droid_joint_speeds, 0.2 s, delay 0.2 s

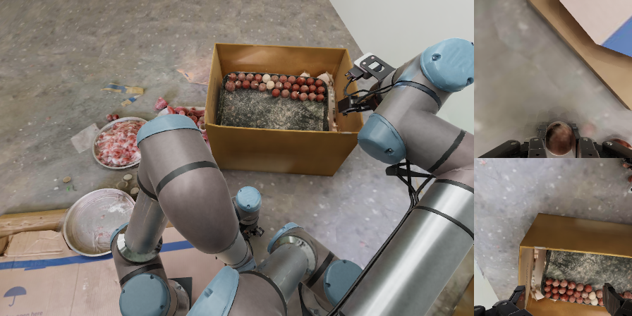R joints 44 -126 109 -95 -71 -41, 376 -320 566, 49 -3 -87, 2 100 -3, 87. L joints 22 -62 144 -171 -90 -27, 256 -27 21, 0 0 -100, 64 76 0, 30. Camera -80 14 1112, 52 -2 -85, -6 -100 -2

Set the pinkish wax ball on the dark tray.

[0.31, 0.77, -0.46, 0.73, 0.33, -0.22, 0.39, -0.06, -0.99, 0.33, 0.00, 0.29, 0.04, 1.00]
